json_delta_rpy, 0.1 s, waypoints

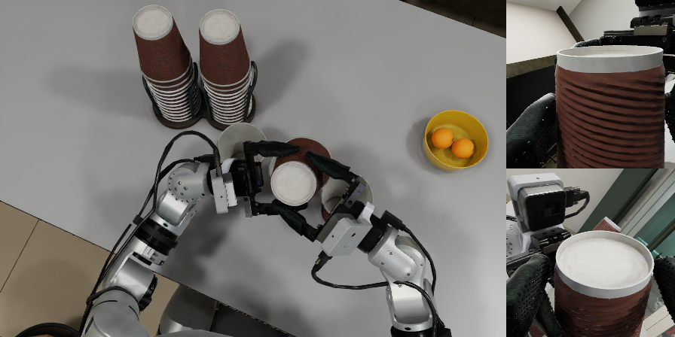R 292 15 286, 22 97 8, 78 -23 59, 75. L 305 18 267, 25 -88 40, -71 -45 -55, 70. Camera 67 -16 961, 31 13 -94, 38 -92 0

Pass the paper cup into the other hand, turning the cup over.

{"right": {"position": {"x": 0.6, "y": 0.0, "z": -0.5}, "rotation": {"roll": -0.3, "pitch": -0.2, "yaw": -0.3}, "grip": 0.89}, "left": {"position": {"x": 0.5, "y": 0.0, "z": 0.8}, "rotation": {"roll": -0.2, "pitch": 0.1, "yaw": 0.1}, "grip": 0.87}}
